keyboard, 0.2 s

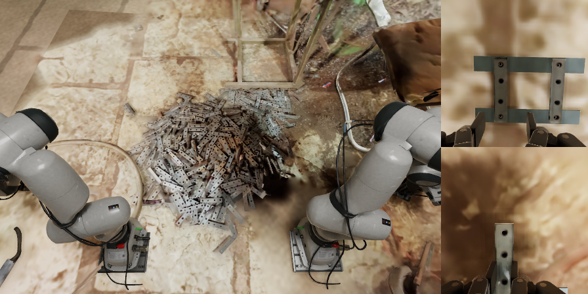R 823 1166 333, -1 100 1, -51 0 -86, 20. L -869 1135 382, 0 100 1, 10 -1 99, 50. Camera 1214, -1 90 44, 100 1 0

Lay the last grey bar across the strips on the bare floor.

R> a13 r7 w15 x20 L> d2 r11 w4 x1
